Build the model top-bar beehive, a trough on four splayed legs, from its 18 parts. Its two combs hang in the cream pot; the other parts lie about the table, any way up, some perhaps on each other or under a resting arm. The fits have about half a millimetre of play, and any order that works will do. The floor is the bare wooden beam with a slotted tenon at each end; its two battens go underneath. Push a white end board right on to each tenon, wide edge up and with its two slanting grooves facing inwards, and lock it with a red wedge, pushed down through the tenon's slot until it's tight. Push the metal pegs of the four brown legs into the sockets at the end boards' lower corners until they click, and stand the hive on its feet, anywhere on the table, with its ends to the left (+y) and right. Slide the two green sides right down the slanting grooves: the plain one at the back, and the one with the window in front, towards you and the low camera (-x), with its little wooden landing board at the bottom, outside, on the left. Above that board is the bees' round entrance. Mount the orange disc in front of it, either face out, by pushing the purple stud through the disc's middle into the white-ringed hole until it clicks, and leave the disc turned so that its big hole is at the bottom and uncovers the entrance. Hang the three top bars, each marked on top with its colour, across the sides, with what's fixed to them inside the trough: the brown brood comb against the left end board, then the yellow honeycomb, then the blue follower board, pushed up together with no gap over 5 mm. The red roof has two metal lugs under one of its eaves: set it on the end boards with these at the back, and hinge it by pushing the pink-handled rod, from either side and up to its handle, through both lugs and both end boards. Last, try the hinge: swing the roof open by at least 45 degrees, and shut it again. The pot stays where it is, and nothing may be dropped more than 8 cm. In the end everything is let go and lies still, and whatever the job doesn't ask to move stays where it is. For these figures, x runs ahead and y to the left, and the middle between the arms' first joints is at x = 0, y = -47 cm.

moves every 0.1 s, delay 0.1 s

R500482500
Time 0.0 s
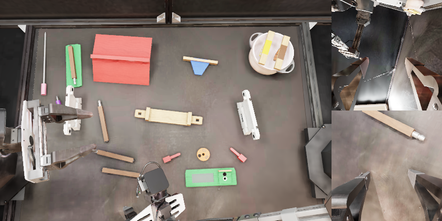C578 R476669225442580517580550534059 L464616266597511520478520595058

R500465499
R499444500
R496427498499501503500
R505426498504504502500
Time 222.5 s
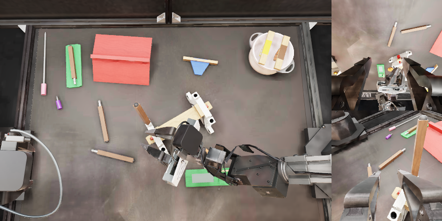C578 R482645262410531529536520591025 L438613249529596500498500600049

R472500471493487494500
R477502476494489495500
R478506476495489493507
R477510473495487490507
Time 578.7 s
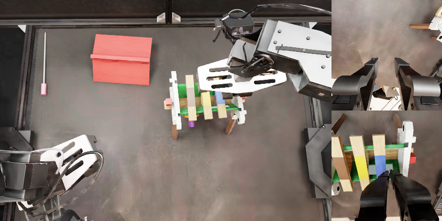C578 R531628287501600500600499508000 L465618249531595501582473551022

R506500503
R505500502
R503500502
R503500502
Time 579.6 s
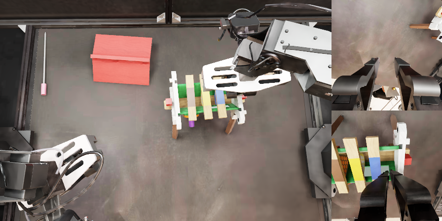C578 R532629288500600500600500508000 L465618249531595501582473551022

R500506500
R500512501
R499512500
R501510500
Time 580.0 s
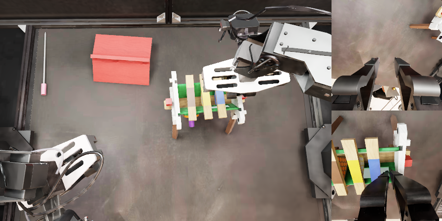C578 R532630288500600501600500508000 L465618249531595501582473551022

R500505500
R500503500
R497501500
R495501499
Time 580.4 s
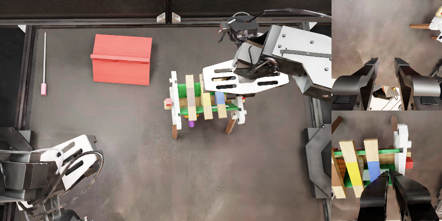C578 R533632288500600501600500508000 L465618249531595501582473551022

R490502500
R486501500
R482500498
R479501496
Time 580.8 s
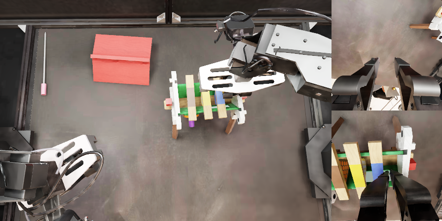C578 R531632288500600500600500507000 L465618249531595501582473551022

R477500496
R478501497
R483501497
R486500497
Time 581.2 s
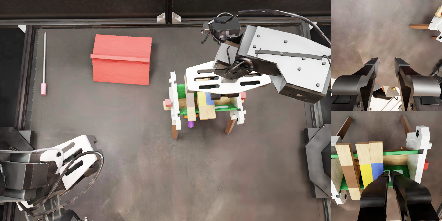C578 R524632288501600500600499507000 L465618249531595501582473551022

R487500497
R487499497
R487500497
R488500497
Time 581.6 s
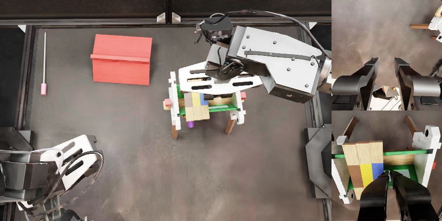C578 R521632288501600500600499507000 L465618249531595501582473551022

R489501497
R490500497
R491500497
R493500497
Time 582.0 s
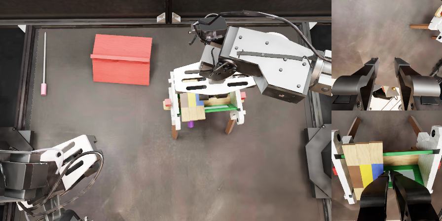C578 R519632288501600500600499507000 L465618249531595501582473551022

R495500496
R495500497
R496500497
R496500497
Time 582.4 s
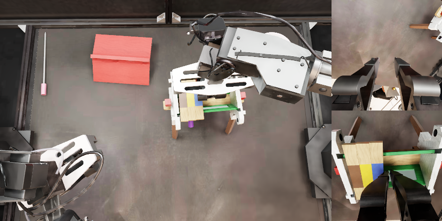C578 R519632287501600500600499507000 L465618249531595501582473551022

R498500499
hold
hold
hold
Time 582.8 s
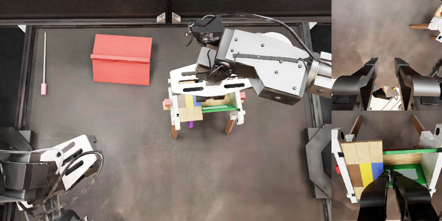C578 R518632287501600500600499508000 L465618249531595501582473551022

R502498500
R505497500
R505486500500500500535
R506476501500500500535
R504478500500499501526
R502485501500500502508
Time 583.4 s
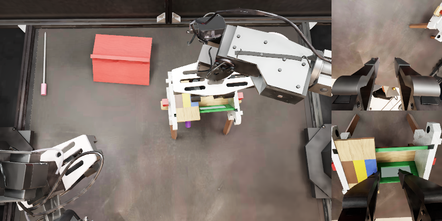C578 R519628287502600500600498508033 L465618249531595501582473551022

R502492501
R502494502
R503494502
R502494502
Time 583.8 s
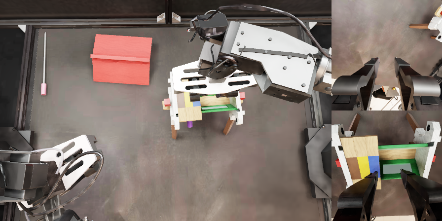C578 R519627286501600500600499508034 L465618249531595501582473551022

R501495502
R501498501
hold
R501500502
